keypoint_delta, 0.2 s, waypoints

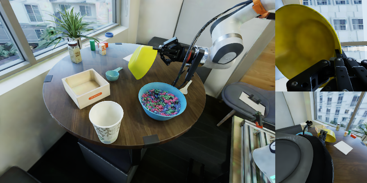R 100 244 555, -100 -6 4, 6 -100 1, 3. Camera 396, 6 67 74, 100 -10 0

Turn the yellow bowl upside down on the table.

R494507505500486497501495497
